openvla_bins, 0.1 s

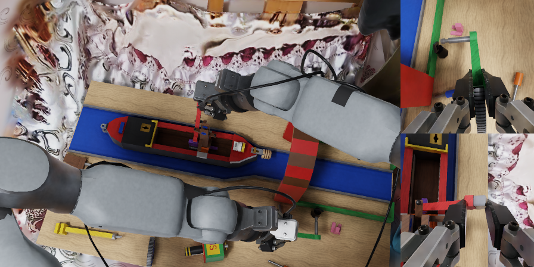R 2 -73 1128, -44 2 90, 18 -98 11, 22. L 204 225 1053, 61 27 75, -8 96 -28, 10. Camera 1290, 0 -40 -92

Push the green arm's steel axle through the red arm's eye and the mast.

128 128 128 128 128 128 0 120 122 125 137 124 138 0
